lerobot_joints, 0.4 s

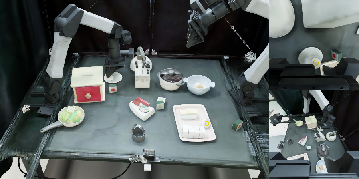R joints -20 70 89 -60 0 1, 46 -164 313, 11 74 -66, 99 -16 -1, 74. L joints 47 114 82 -62 10 39, 192 207 40, -19 -6 -98, -98 2 19, 68. Camera -941 51 846, 78 1 -63, 1 -100 0
{"right_j1.pos": -20.2, "right_j2.pos": 70.3, "right_j3.pos": 89.3, "right_j4.pos": -60.2, "right_j5.pos": 0.1, "right_j6.pos": 0.6, "right_grip.pos": 100, "left_j1.pos": 47.5, "left_j2.pos": 114.0, "left_j3.pos": 82.1, "left_j4.pos": -62.1, "left_j5.pos": 10.4, "left_j6.pos": 39.1, "left_grip.pos": 93}

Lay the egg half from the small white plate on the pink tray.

{"right_j1.pos": -20.2, "right_j2.pos": 70.3, "right_j3.pos": 89.3, "right_j4.pos": -60.2, "right_j5.pos": 0.1, "right_j6.pos": 0.6, "right_grip.pos": 100, "left_j1.pos": 46.6, "left_j2.pos": 114.5, "left_j3.pos": 80.0, "left_j4.pos": -60.2, "left_j5.pos": 11.2, "left_j6.pos": 39.1, "left_grip.pos": 93}
